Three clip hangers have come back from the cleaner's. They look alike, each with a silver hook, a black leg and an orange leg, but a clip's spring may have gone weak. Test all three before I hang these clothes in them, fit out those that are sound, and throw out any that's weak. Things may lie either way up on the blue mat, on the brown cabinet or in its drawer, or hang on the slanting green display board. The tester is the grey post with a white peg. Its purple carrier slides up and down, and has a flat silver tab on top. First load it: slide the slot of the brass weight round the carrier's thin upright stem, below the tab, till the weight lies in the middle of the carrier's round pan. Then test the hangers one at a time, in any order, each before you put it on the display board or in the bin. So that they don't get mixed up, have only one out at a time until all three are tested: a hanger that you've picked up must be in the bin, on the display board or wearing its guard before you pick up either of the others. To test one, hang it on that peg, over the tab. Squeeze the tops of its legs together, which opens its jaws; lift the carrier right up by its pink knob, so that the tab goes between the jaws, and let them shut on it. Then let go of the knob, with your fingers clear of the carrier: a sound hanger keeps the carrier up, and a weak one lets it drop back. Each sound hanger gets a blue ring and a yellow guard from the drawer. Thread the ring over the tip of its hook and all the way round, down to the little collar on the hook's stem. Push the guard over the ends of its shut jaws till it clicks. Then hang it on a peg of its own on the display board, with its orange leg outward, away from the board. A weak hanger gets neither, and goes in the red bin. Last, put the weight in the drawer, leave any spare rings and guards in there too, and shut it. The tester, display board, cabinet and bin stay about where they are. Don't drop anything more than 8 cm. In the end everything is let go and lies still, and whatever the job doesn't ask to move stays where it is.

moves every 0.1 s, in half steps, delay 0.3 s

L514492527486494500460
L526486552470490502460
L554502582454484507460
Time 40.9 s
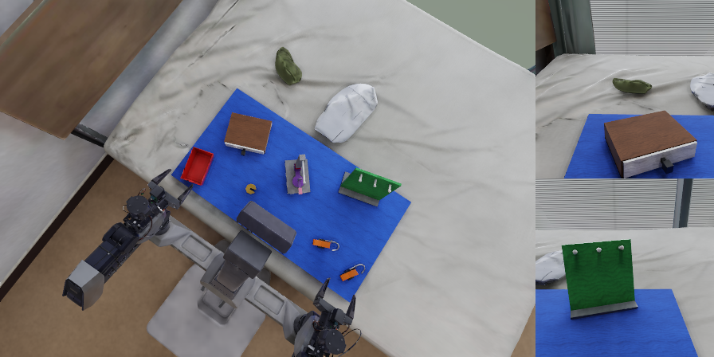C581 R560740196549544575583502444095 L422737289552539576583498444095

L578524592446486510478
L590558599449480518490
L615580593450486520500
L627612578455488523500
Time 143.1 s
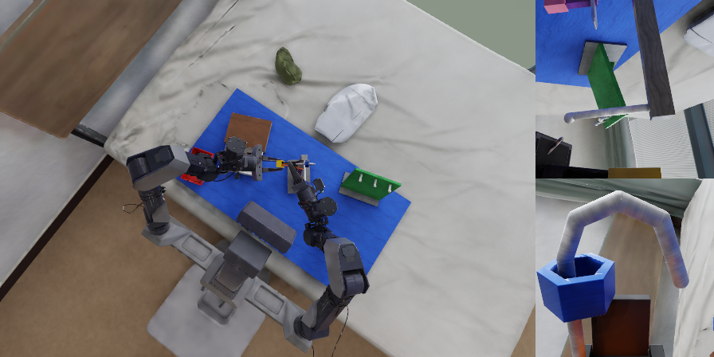C581 R517727300458500591523597510037 L510731300593537504500490600023

L513510498500500507490
R494504499 L517510503
R492504498 L519508506
R486502497 L520504501
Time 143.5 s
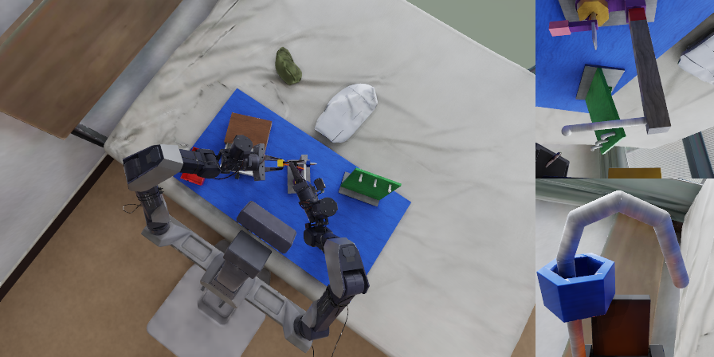C581 R518727300459500591524597511037 L510731300587549506498490599023

R482500495 L522500497
R477502494499492503490 L511500495
R474502494499492503490 L501502494
R471504493498490501490 L494506495
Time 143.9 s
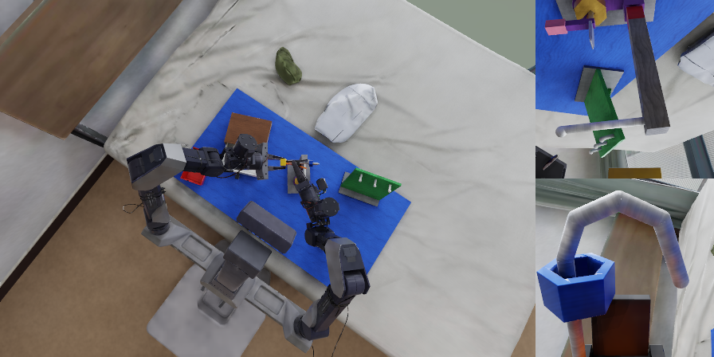C581 R521727301462500593525596510037 L513731301586551507499490599024

R471506493498490501490 L487508495
R474506494498492501490 L489508498
R478504496498494501490 L493508500
R481506496498494501490 L496510501
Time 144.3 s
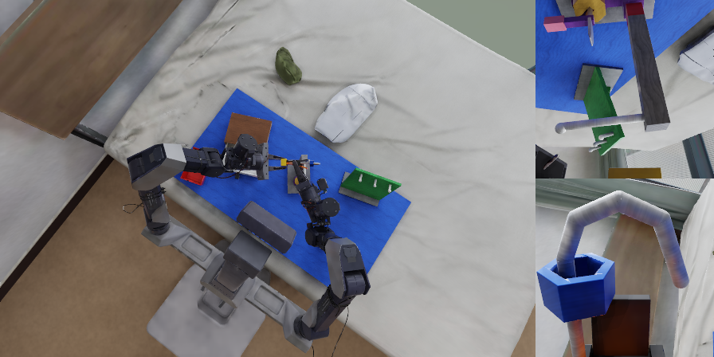C581 R521726300462499593525596511037 L513730301586550507498489599023

R481506496498494501490 L496510501
R481506496 L497510499
R481506496 L497510499
R481506496 L497510499
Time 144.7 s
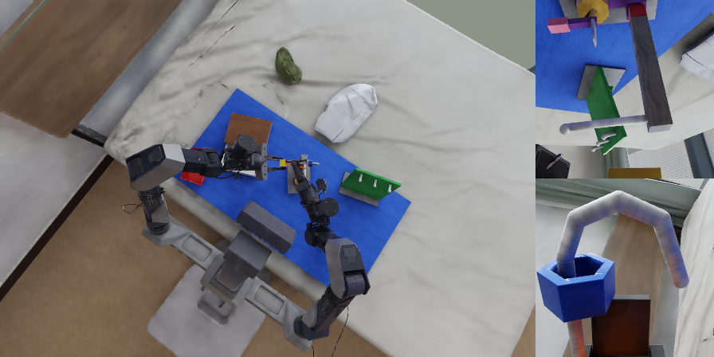C581 R520727300461500592524596511037 L512731300587550506499490599023

R481506496 L497510499
R481506496 L498510501
R483504497 L498506501
R485502496
R486502497
R486502497
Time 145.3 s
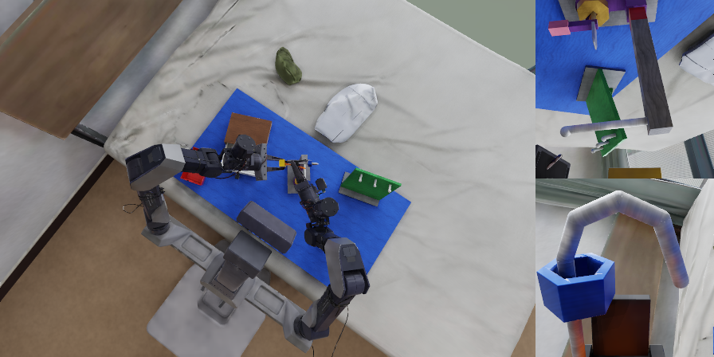C581 R520727300461500592524596511037 L512731300586550506499490599024

R486502497
R486502497
R486502497
R486502497
R486502497
R486502497
R486502497
R486500497 L489504502
R486500497 L478508503
R489500498 L478508503500500490490
R496498498 L482506505502500482490
L487508506501500477490
R506500501 L489512505501500477490
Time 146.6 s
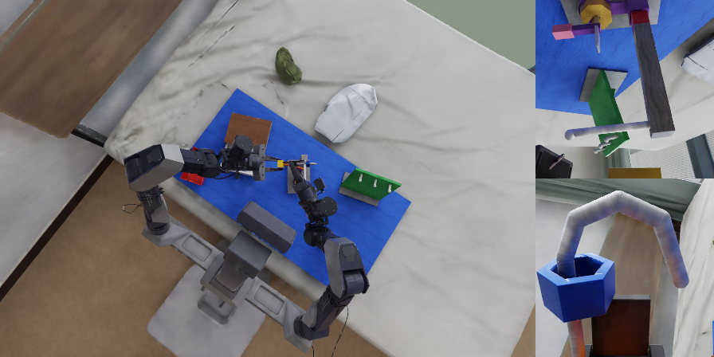C581 R518728300459500591524597510037 L510732299587548505500490600024

R509502503 L492514506500500478490
R515504504499506498490 L492516506498500480490
R517502503499506498490 L493514505499500488490
R518500505500506500490 L493514505
